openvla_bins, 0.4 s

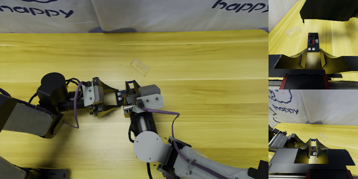R -9 -14 529, -24 -93 28, 97 -19 18, 18. L -60 29 623, 96 -10 26, 17 96 -23, 50. Camera 629, -1 -23 -97

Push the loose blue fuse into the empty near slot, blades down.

130 144 149 124 140 125 11 128 127 128 128 129 128 102
